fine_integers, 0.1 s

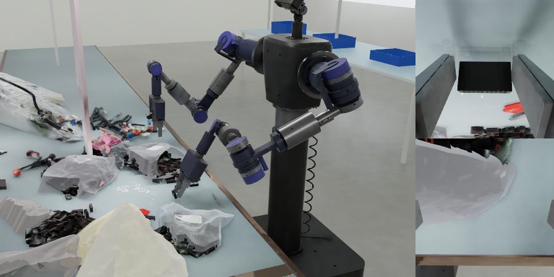R 421 -467 123, 1 0 -100, 1 -100 0, 90. L 469 38 33, 52 0 -86, 3 100 1, 39. Camera 941 1674 883, -32 -88 -34, -94 34 0
42150,-46739,12298,-31401,-118,-224,8973,46904,3782,3325,392,25988,77,3912

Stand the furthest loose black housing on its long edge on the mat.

42149,-46739,12298,-31402,-118,-242,8969,46831,3963,2863,1561,24902,-355,3562
